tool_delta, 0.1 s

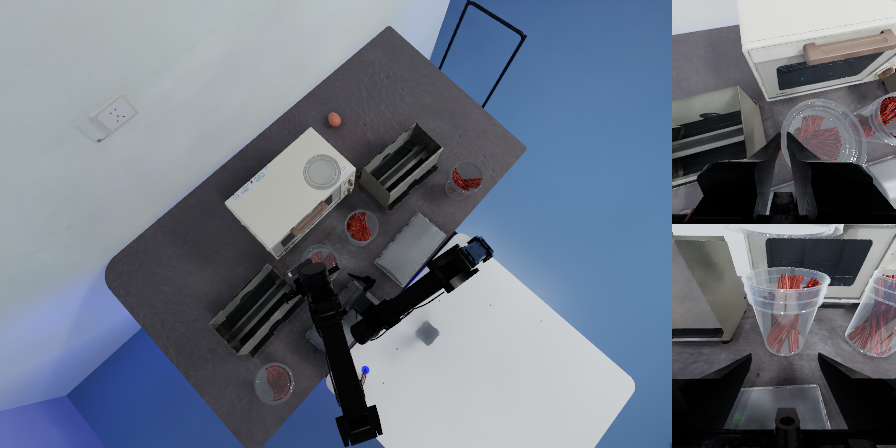R 14 1270 143, -66 40 64, 69 -2 72, 87. L -90 1142 165, -33 80 49, 84 2 54, 10. Camera 1314, 0 96 26, 100 0 0

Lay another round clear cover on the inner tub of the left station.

R500500500500500500501 L503502501500505499490
